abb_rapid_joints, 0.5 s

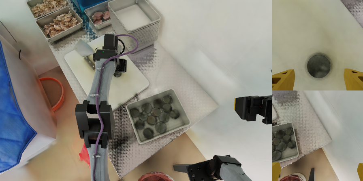R joints -21 58 98 -90 -5 -11, 176 -279 357, 63 -14 -76, -15 -99 5, 93. L joints -15 139 130 -53 0 0, 562 82 88, 44 -11 -89, -26 -97 0, 57. Camera 93 85 750, 43 -10 -90, -22 -97 0
T_ROB_R: MoveAbsJ [-20.7,58.2,97.8,-89.7,-5.3,-11.0], vmax, fine, tool0;
T_ROB_R: g_MoveTo 93.0;
T_ROB_L: MoveAbsJ [-14.7,139.5,129.5,-52.8,-0.1,0.3], vmax, fine, tool0;
T_ROB_L: g_MoveTo 57.5;

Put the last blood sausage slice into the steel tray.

T_ROB_L: MoveAbsJ [-14.7,143.3,130.1,-53.3,-0.1,0.3], vmax, fine, tool0;
T_ROB_L: g_MoveTo 58.2;
